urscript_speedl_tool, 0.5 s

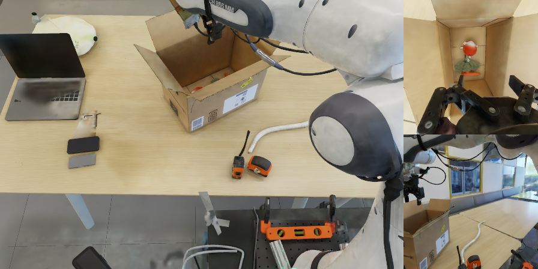R 10 596 648, -4 99 10, -48 -11 87, 88. Camera 972, 1 89 46, 100 -1 0

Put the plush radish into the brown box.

speedl(in_tool([0.000, 0.002, -0.022, -0.01, 0.00, 0.00]), a=5)
rq_move(1)
